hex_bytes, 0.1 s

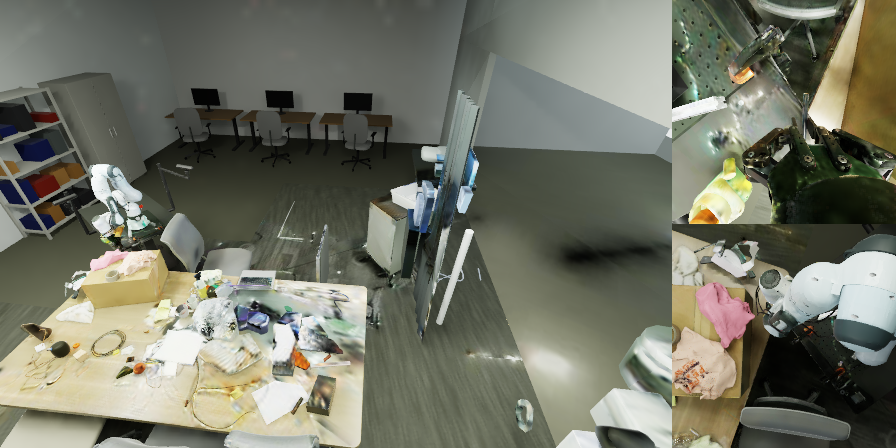R -1915 1757 2191, 13 98 16, 24 13 -96, 25. Camera 1971, 0 57 82, 100 0 0

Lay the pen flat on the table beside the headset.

7FF80180A800800800B3B
